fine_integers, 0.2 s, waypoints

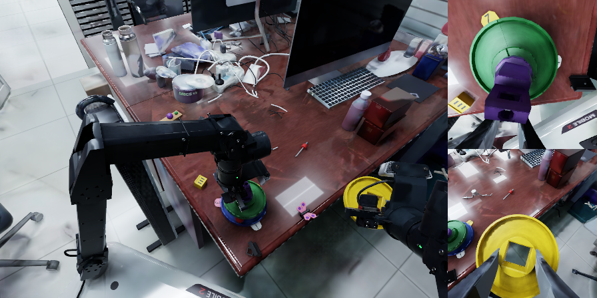R 294 -267 210, 74 19 -64, 24 -97 0, 48. L 271 43 78, 2 -2 -100, -75 -67 0, 25. Camera -43 -61 654, 61 24 -75, 36 -93 0
29355,-26669,20954,-27380,-3340,-12716,4769,27122,4342,7817,28609,-12802,412,2495

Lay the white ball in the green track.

29341,-26655,20928,-27381,-3345,-12701,376,27115,4130,7838,28484,-12744,538,0
